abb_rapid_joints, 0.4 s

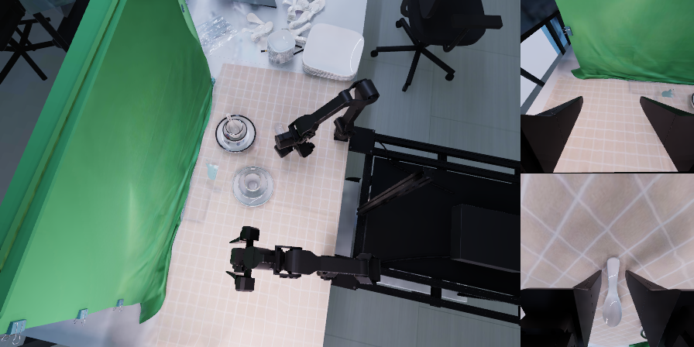R joints 31 86 44 -44 11 -106, 221 -205 19, 15 -14 -98, 68 73 0, 34. L joints 6 72 82 -49 0 1, 354 335 310, 77 7 -63, 9 -100 -1, 85. Camera 258 353 1322, 5 -29 -96, -98 -19 0
T_ROB_R: MoveAbsJ [31.4,86.3,43.9,-44.5,11.4,-105.6], vmax, fine, tool0;
T_ROB_R: g_MoveTo 34.1;
T_ROB_L: MoveAbsJ [5.7,71.7,81.5,-49.0,0.3,0.9], vmax, fine, tool0;
T_ROB_L: g_MoveTo 85.1;

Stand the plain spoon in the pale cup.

T_ROB_R: MoveAbsJ [31.2,86.5,43.7,-44.1,11.4,-105.7], vmax, fine, tool0;
T_ROB_R: g_MoveTo 0.0;
T_ROB_L: g_MoveTo 86.0;
